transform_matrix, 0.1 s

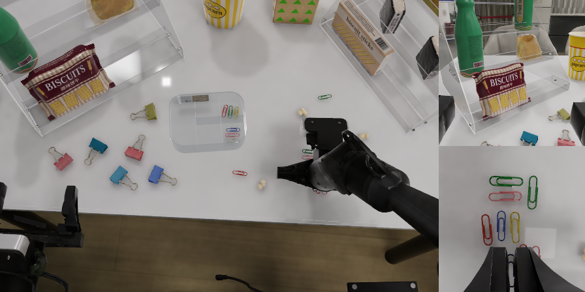R 267 -164 32, 22 0 -98, 0 -100 0, 3. L 180 289 178, 100 -1 -3, -1 -100 -6, 90. Camera 7 6 850, 36 1 -93, 4 -100 0
right matrix: 0.976 0.003 0.217 0.267 0.002 -1.000 0.005 -0.164 0.217 -0.004 -0.976 0.032; gripper: 0.003
left matrix: 0.034 -0.015 0.999 0.180 -0.061 -0.998 -0.013 0.289 0.998 -0.061 -0.035 0.178; gripper: 0.090

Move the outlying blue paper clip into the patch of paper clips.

right matrix: 0.979 0.014 0.203 0.263 0.015 -1.000 -0.001 -0.164 0.203 0.004 -0.979 0.023; gripper: 0.000
